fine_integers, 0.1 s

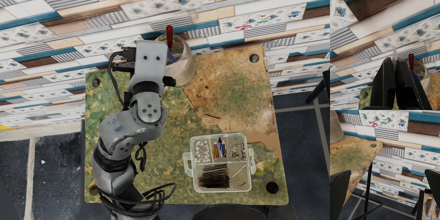R 243 -274 192, 87 40 -28, 40 -92 -6, 82. L 405 156 396, 94 13 -31, -2 -90 -44, 2. Camera 147 -5 870, 25 24 -94, -2 -97 -25
24289,-27431,19208,-22724,-4226,-16752,8177,40505,15581,39607,-22568,3849,-15837,196

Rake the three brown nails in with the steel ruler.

24287,-27411,19226,-22710,-4232,-16754,8180,40968,10576,42770,-22633,3655,-15885,0
